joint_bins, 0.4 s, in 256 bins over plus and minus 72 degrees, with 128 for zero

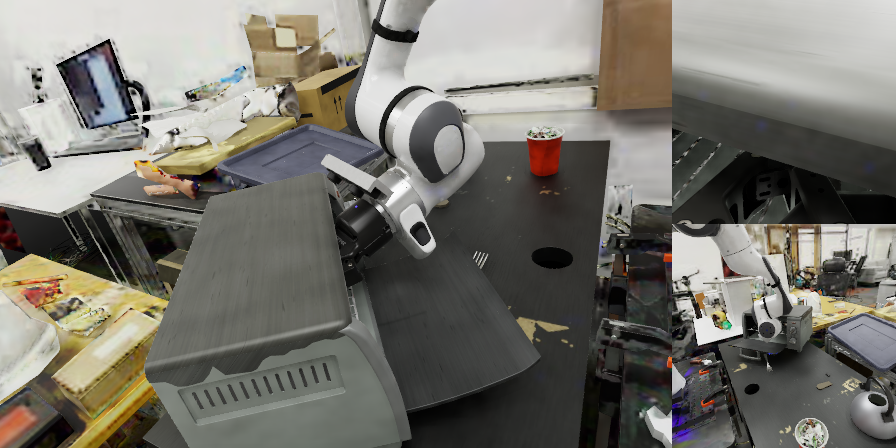R joints -12 35 16 -127 116 125 12, 591 209 118, 52 81 -29, 84 -54 -1, 35. Camera 233 550 468, 52 -71 -48, -85 -49 -20

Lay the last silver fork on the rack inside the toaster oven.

128 128 128 128 128 128 128 97
